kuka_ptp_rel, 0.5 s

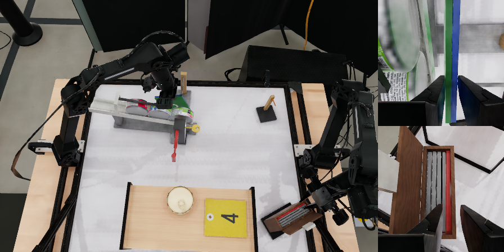R joints 83 51 47 -65 26 51, -172 -363 183, -27 48 -83, 88 47 -1, 16. L joints 31 119 112 -72 9 -144, 207 65 169, -4 -25 -97, 100 -10 -2, 10. Camera -303 12 1066, 40 -1 -92, 2 -100 1

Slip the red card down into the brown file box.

R: GRIP(16.1)
L: PTP_REL {A1 -1.15, A2 1.55, A3 1.06, A4 1.71, A5 -0.13, A6 -1.92}
L: GRIP(0.0)
